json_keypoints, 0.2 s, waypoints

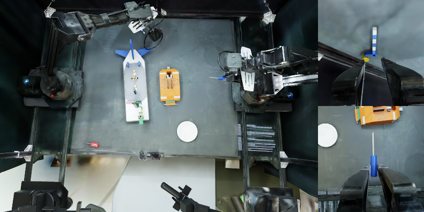R -3 -263 255, -1 47 -88, 100 0 -1, 10. L 351 101 51, 33 24 -92, -67 74 -5, 26. Camera -248 -16 963, 18 0 -98, 3 -100 0
{"right": {"points": [-2.4, -319.9, 361.1, -18.3, -262.9, 255.6, 11.8, -262.9, 255.4]}, "left": {"points": [311.7, 72.5, 160.5, 335.3, 118.1, 49.6, 366.2, 83.9, 51.8]}}

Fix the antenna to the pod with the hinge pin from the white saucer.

{"right": {"points": [-2.4, -320.0, 361.1, -13.3, -263.0, 255.6, 6.7, -263.0, 255.5]}, "left": {"points": [316.5, 75.9, 144.6, 337.9, 122.9, 33.9, 368.7, 88.8, 34.9]}}
